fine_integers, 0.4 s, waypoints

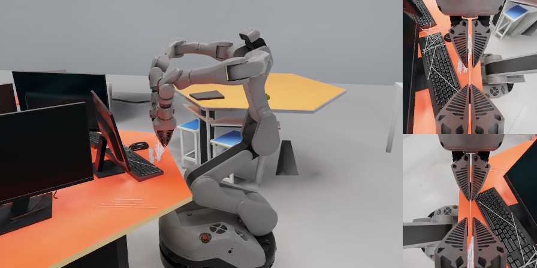R 315 42 128, 1 47 -88, 100 -4 -1, 14. L 319 119 131, -2 -36 -93, -100 4 1, 1. Base. Camera 621 1833 814, -26 -90 -34, -96 27 0
31485,4151,12774,-19862,-19102,-4918,1393,31917,11888,13069,19698,-20536,3661,119,0,0,0

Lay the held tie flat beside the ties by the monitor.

31932,-599,14509,-20776,-18354,-4791,1700,32411,17902,11772,20644,-19949,3536,0,0,0,4
